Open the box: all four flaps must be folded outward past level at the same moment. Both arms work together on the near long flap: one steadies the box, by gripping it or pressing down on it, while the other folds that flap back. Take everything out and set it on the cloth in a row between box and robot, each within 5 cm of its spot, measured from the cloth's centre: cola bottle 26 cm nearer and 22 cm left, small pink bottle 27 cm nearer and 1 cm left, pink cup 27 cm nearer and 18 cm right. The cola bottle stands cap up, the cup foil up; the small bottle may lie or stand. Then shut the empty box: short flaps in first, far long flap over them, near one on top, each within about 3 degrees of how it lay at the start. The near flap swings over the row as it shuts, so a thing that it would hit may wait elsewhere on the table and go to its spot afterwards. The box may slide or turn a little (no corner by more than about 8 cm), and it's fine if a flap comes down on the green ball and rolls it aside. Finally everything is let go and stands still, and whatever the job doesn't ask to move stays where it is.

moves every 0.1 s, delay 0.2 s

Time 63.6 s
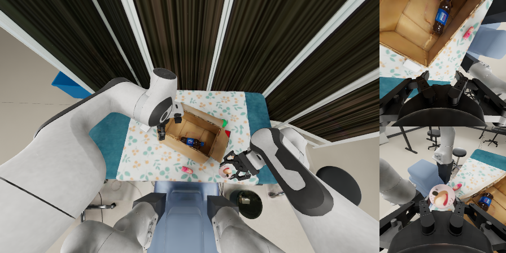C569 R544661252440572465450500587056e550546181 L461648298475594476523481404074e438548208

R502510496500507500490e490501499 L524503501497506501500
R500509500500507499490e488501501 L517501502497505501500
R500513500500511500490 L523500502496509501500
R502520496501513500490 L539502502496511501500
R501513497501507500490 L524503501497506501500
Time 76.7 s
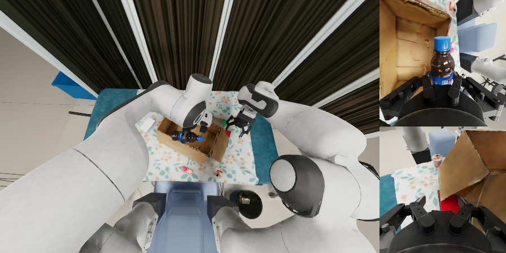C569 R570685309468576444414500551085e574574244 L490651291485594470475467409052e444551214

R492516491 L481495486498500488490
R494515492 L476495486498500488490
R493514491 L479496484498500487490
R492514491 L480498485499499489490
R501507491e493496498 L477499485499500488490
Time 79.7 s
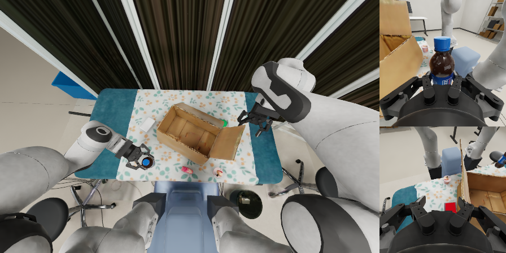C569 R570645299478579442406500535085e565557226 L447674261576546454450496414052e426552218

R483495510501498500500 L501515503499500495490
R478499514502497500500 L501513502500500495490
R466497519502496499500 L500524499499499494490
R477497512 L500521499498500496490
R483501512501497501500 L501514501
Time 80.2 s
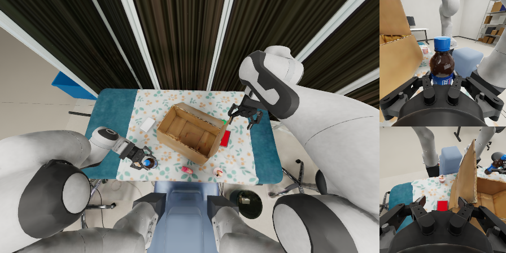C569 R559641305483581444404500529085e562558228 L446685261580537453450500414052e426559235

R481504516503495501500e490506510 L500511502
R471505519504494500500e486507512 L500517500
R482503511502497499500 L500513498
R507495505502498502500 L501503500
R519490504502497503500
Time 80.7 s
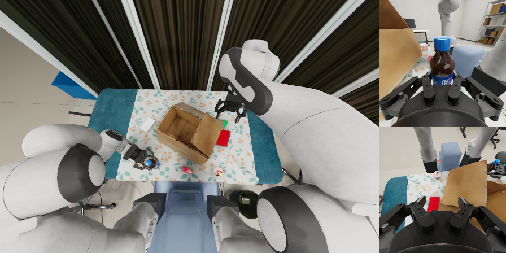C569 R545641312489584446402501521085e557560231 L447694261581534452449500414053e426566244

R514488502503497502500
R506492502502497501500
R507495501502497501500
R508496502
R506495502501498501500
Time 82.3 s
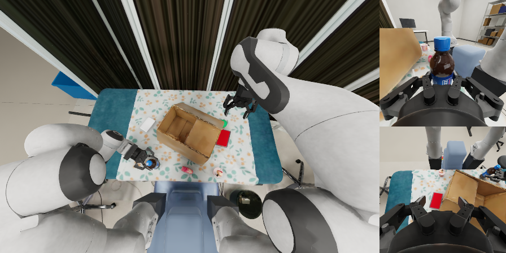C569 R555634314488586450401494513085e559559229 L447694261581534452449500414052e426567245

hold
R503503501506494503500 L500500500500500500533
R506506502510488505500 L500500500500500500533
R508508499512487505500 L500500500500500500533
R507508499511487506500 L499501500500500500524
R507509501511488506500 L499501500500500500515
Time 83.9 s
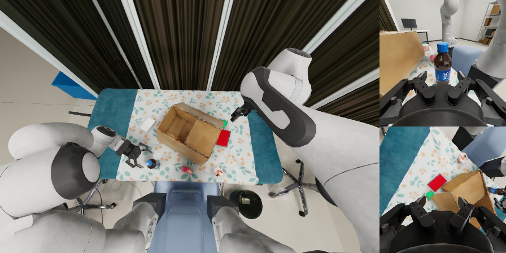C569 R563643317482598488417479449085e559550210 L436689269581536454451500413085e423566243

R502506502509489505500 L505495521501487507500
R504509502512488507500 L507492528502485509500
R506510500512488507500 L507491527502486508500
R504510502511488506500 L508499530502486508500
R503512502511488506500 L508502531502486508500
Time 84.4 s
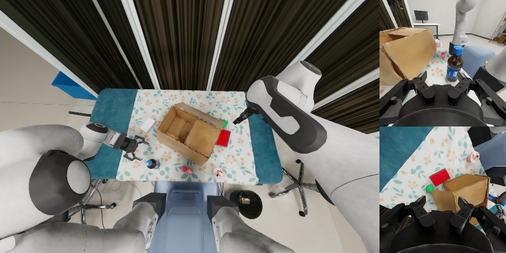C569 R566647318474597500431481430085e560549207 L436684281585546472470497405085e423561238

R504517503510489506500 L508506533502488507500
R506520503509491505500 L508508533502490505500
R504521505507492504500 L507512532501492504500
R502521506507492504500 L507513533501493505500
R501521505508492505500 L507513534501492505500
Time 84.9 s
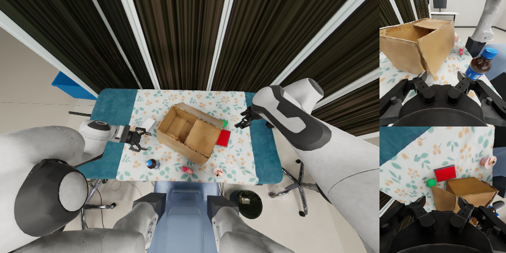C569 R568656320465593509449488415085e561550208 L440686298583556492492498400085e425559235

R502521505507493505500 L507513530501492504500
R501513502504496503500 L504509518500496502500
R501509503504497502500 L502508515500497502500
R500508503505497502500 L502506516501496502500
R501511502504497502500 L503508516501496503500
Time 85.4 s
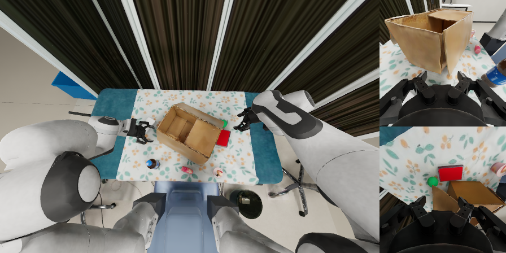C569 R568664322457590513460494408085e563552214 L442691310579561501502498400085e428562239

R501511502503497501500 L504507512500497502500
R500506502502498501500 L502505511
R500504502502499501500 L501504509501498501500
R501505502502499501500 L501505508
R501505502502499501500 L502505508500498502500
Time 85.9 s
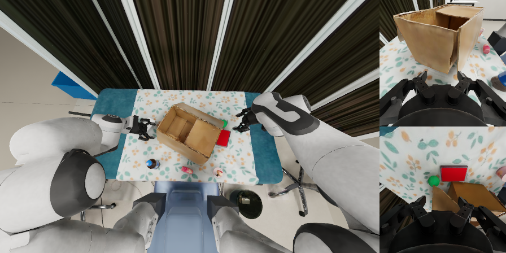C569 R568669323454588515465498406085e564553216 L443693316578563505507499400085e429564241

R500505501502499501500 L502505508
R500504501 L501504508500498501500
R500502501 L501503504
L500503502
L500502501
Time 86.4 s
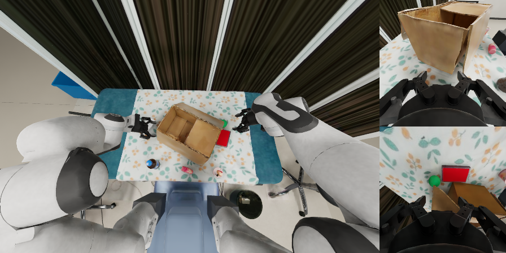C569 R568671323453587516467500406085e565553218 L444694319576564508511499401085e430564242

L500502501
L500502501
L500502501
L500502501
hold
hold
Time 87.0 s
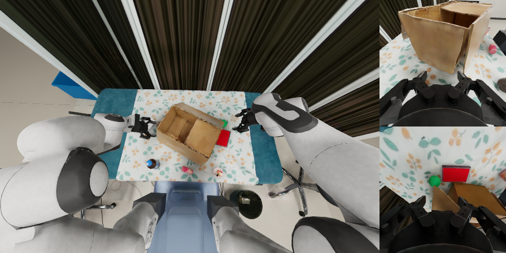C569 R568671323453587516467500406085e565553218 L444695319576564508511499401085e430565243

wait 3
L506505500
L512509500
L516513500
L515512500
L507506504
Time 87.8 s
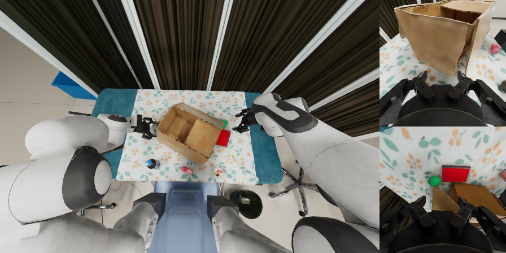C569 R568671323453587516467500406085e565553218 L448698320576564508510499401085e431566244

L501501507
L493499508500494500500
L488499505500489500500
L486499501501485500500
L488496501501484500500
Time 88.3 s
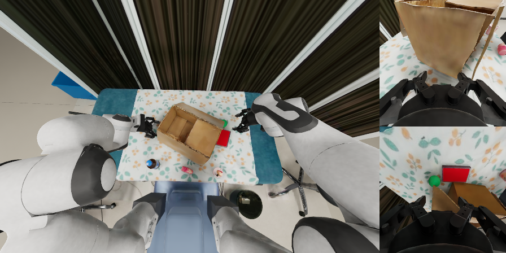C569 R568671323453587516467500406085e565553218 L447700323575565514519499402085e432567245

L488496501500483500500
L488497501500483500500
L487497502500482500500
L487496502501482500500
L483493507501487500500
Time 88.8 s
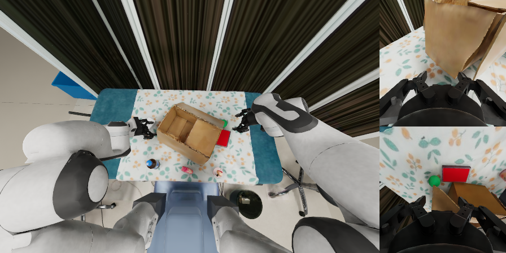C569 R568671323453587516467500406085e565553218 L440699324566565537549500413085e430563241

L478492512500492500500
L474485517500494499500
L475482516500495500500
L484485511
L487479509499497500500
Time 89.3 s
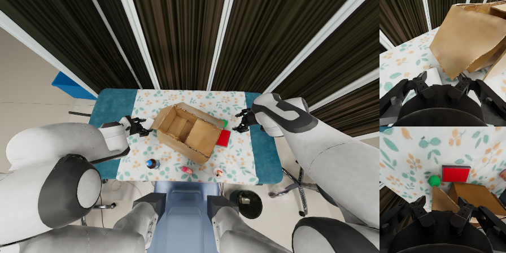C569 R568671323453587516467500406085e565553218 L428694331559564549564501423085e428561237

L486473508499496499500
L484466509500495500500
L491479504
L497481502499498500500
L499474501499497500500
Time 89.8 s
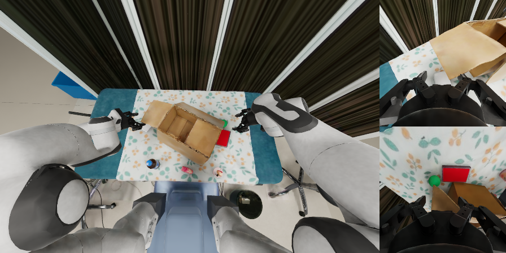C569 R568671323453587516467500406085e565553218 L421681336555564553569501427085e427557231

L496460503500497500500
L498474499
L503481496498499501500
L508476495497499502500
L510461495498500502500
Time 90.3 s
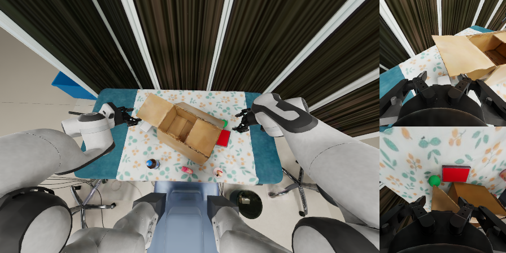C569 R568671323453587516467500406085e565553218 L420669336553565554571500430085e426552221

L505474495
L508484491498500502500
L516481490497500502500
L522468489497500502500
L512479491
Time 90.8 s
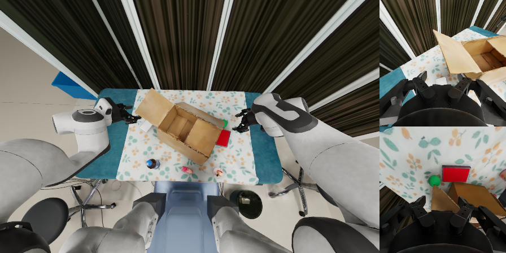C569 R568671323453587516467500406085e565553218 L426655334551568552571500430085e427549211

R500502504504501502500 L512490489498500502500
R500503508507503503500 L521489486498500502500
R501505510509505504500 L530479483498499503500
R500504507505503502500 L517486488
R498507505505502502500 L516496488498500502500
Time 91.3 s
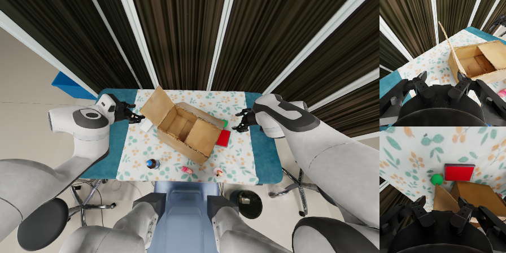C569 R569671325451584524463505407085e565553218 L435646329550571550571500430085e427547199

R497509505506503502500 L523499486498500502500
R497513506508505503500 L533494482498500502500
R498509504505503502500 L520494487
R497509503504501501500 L515501487498500502500
R496512501504501501500 L520505484497501503500
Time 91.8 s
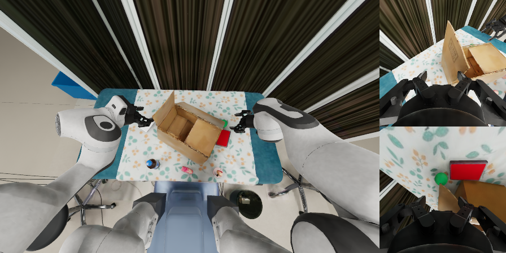C569 R567676328450578537457514411085e565554220 L448642322547574548571500430085e427546189

R495516500504502502500 L528504481498501503500
R497510500503502501500 L515501489
R498505502 L495494496500502500500
R497505501502501501500 L486489499500505499500
R497508500 L485486498500506499500
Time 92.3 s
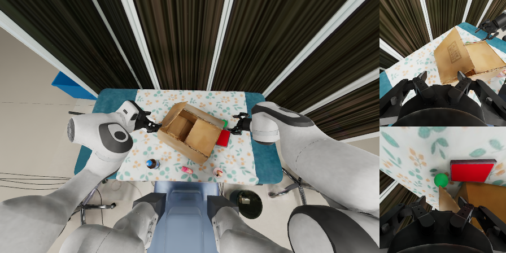C569 R566680328450576542454518413085e566555222 L456644316546576545570500428085e428546184

R499507501502501501500 L490490498500504499500
R499504502 L494494498499503500500
R498503501 L494495499500503500500
R498504501501500500500 L493494498500503500500
R499504501 L494494498500503499500
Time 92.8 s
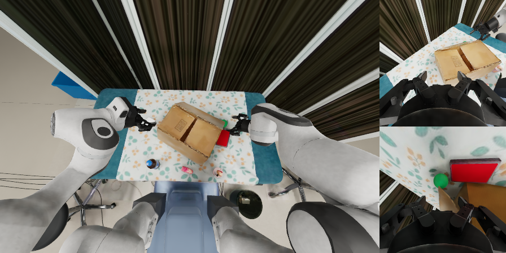C569 R565683328449574544453519414085e566556223 L451639316550576542564499423085e427547183

R499504501502500501500 L495494498
R499503501 L495495499500502500500
R499502501 L497498498
L499498498
L499499498
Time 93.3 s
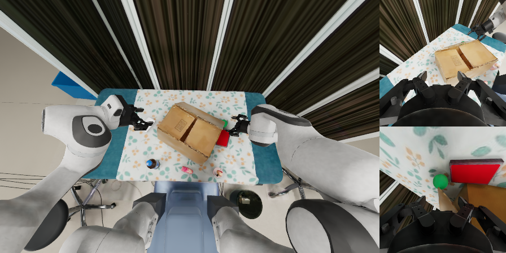C569 R565685327449573546452521415085e566556224 L449637316552575540562499421085e426547182

L499499498
hold
hold
hold
hold
hold
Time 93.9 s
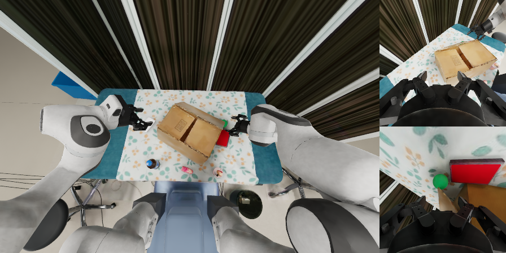C569 R564685328449573546452521415085e567557224 L448636316552575540561499421085e426547183

hold
R496506504500501500500 L496507502500508499460
R492512508 L493515503500515497460
R489517511 L488520507500518496460
R490515512500501499500 L490518509501518496460
R492512512 L493516507500518496460
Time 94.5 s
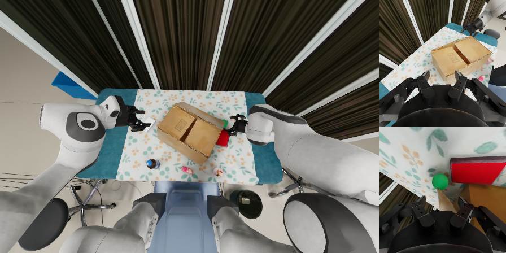C569 R561689330449572546452520415085e567559228 L445642316560574529546498411061e426547190

R493511512500502500500 L490516507500518497460
R499502513 L490518506501518497460
R506493515 L492518505501517497468
R510486515 L493519504500517496478
R509487513 L494520504500518497487
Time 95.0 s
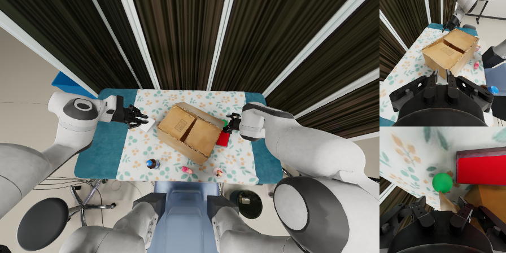C569 R560692337450572548450521416085e567563233 L441651317571570508514497401013e426549212

R508488512 L494524504501518497500
R508488513 L495527502501518497500
R504493508 L497530499500518497500
R501499502 L499530500500518497500
R499502498 L501531500501517497499
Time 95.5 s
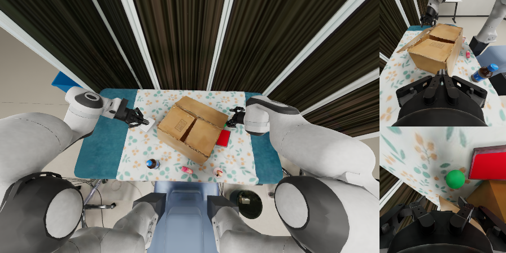C569 R564685344450572548450521416085e568563233 L439664317574566483480497402001e427558232

L501532498500517497499
L502533497500517497499
L503530498500515497499
L502519500501508498499
L503515499
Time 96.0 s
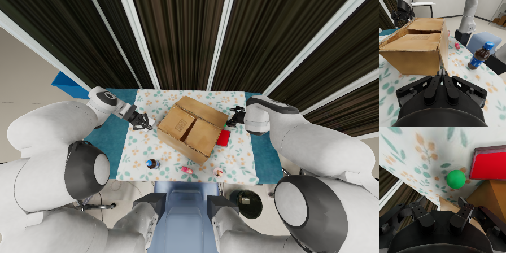C569 R564686344450572547450520416085e568563233 L440681315568562461451499413001e427569247

L504514499
L507518498
L506516499
L504511500
L503509500
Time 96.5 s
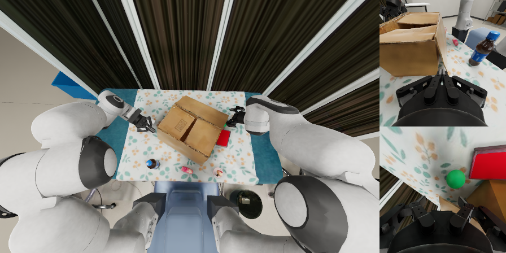C569 R563686343450572547450521416085e568563233 L442688313568561460449500414001e428573251

L503510501
L503510501
L503509501
L504508500
L503506500
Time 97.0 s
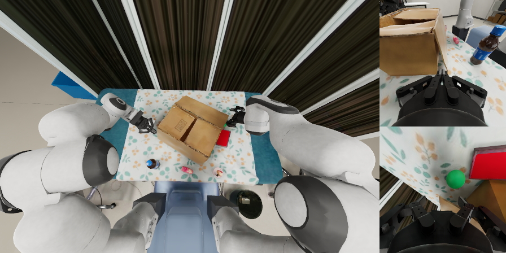C569 R563686343450573547450520416085e567563233 L443692313568561460449500414001e428574252

L502504501
L500502502
L500502502
L500502501
hold
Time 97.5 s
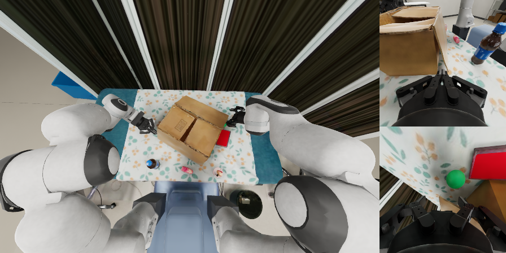C569 R563686343450573547450520416085e567563233 L444693312568561460449500414001e428575253

hold
hold
hold
R504479509498500499500
R508457517497500498500
R507441515496499503500
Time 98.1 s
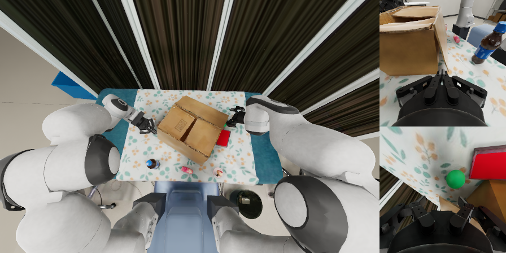C569 R564684344451573547450520416085e567561232 L444694313568561460449500414001e428575253

R504446503495499508500
R500453489495499509500
R493450485496499508500
R482454473495499506500
R481461467493499504500
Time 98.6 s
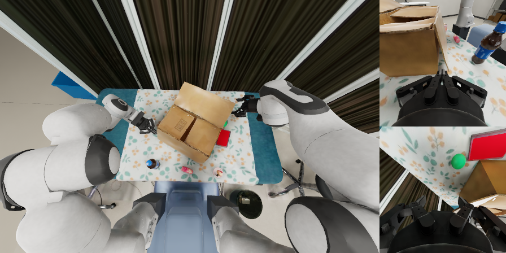C569 R565654345442571541449508414085e565555221 L444694313568561460449500414001e428575253

R482476466495500502500
R483484470
R484491472499500501500
R489494483
R489496482
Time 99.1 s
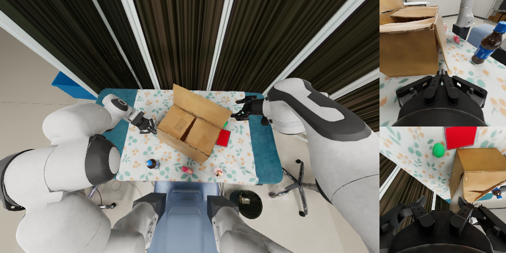C569 R555641329439571535450500414085e560548203 L444694313568561460449500414001e428575253

R485501476
R480500467
R488498480
R497499480
R502500474
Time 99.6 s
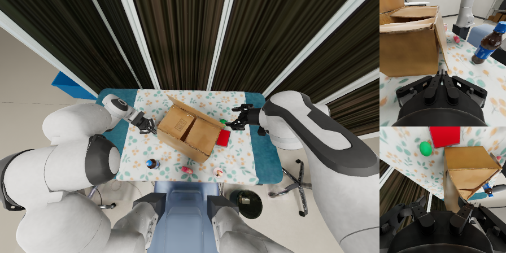C569 R548639316439571535450500414085e556546190 L444694313568561460449500414001e428575253

R501498470
R517485474
R534476479
R546469476
R542470475
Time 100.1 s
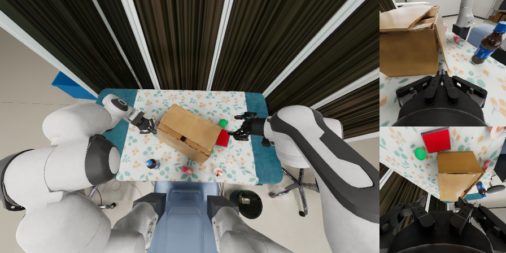C569 R556635304440571536449500414085e554546178 L444694313568561460449500414001e428575253

R520484487
R504497497
R496504503
R500501502
R501499501
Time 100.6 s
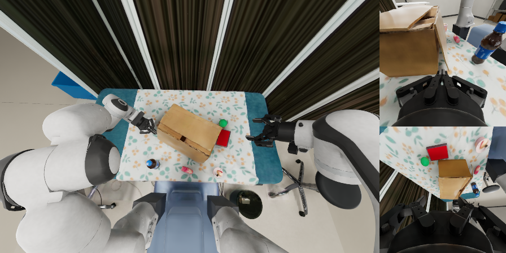C569 R566627297439571535450500414085e553547172 L444694313568561460449500414001e428575253

hold
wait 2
L505507496
L510514492500498500499
L514519490
L513517491500498500499
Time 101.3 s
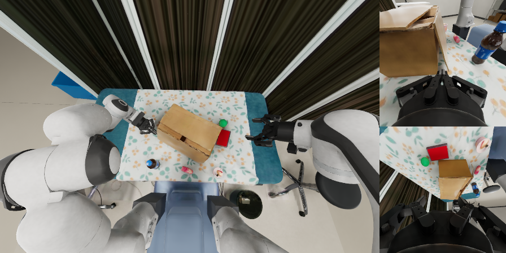C569 R566627298439571535450500414085e553547173 L445696311569561461450500413001e429575253

L510509492
L508505491
L502497486
L496491482
L490481475
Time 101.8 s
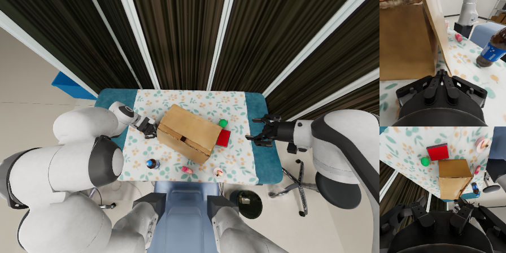C569 R566627298439571535450500414085e553547173 L450701306569561462452500412001e430573251

L488474471
L487464470
L486457471
L487451474
L488449477
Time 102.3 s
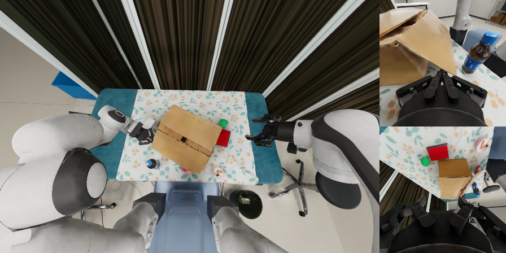C569 R566627298439571535450500414085e553547173 L444686292569561462452501412001e428562238

L494447487
L497446495
L504448507
L508450515
L515456526
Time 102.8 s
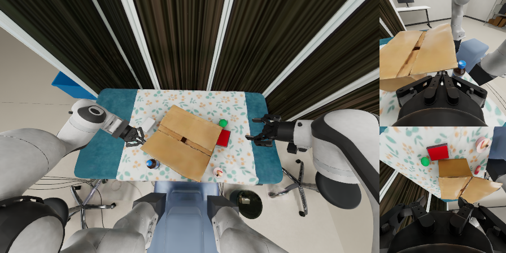C569 R566627298439571535450500414085e553547173 L441658287570561463452501412001e426552220

L519461533
L519476534
L516488531
L516493529
L510493518
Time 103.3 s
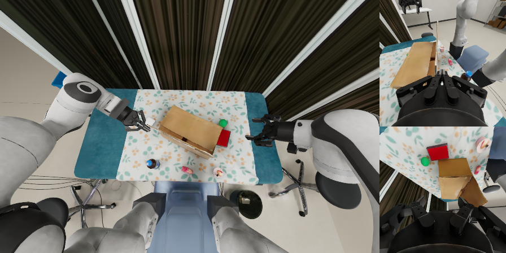C569 R566627298439571535450500414085e553547173 L450642301569562463452501412001e427552220

L511497519
L513503524
L519506532
L513504521
L509507517
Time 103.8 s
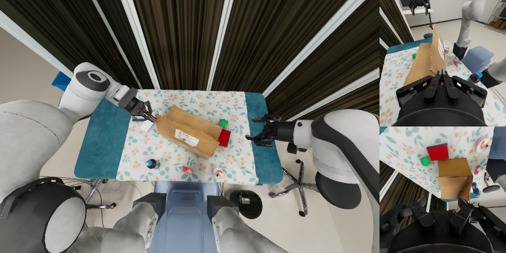C569 R566627298439571535450500414085e553547173 L457641314570561462452501412001e430556229

L510513520
L516520528
L512514519
L507513514
L506517514
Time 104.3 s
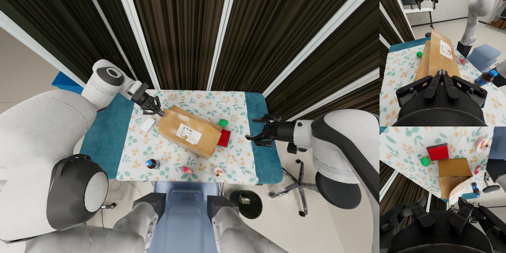C569 R566627298439571535450500414085e553547173 L465650326569561462451500413001e432563241

L507517512
L505514511
L500506510
L492488512
L486470511
